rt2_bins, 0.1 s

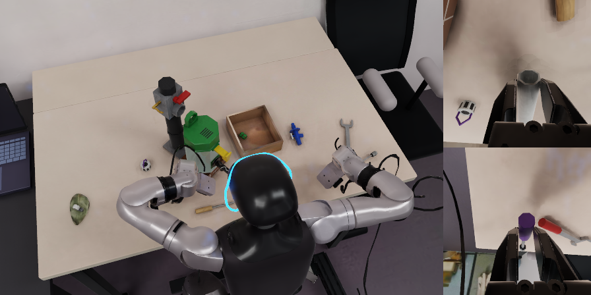R 183 -376 48, 15 -43 -89, 95 30 1, 14. L 245 149 45, 8 22 -97, -95 32 -1, 25. Camera -237 159 1067, 50 -15 -85, -29 -96 0

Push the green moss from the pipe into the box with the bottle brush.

0 128 127 125 127 127 127 255 128 129 125 128 128 128 255
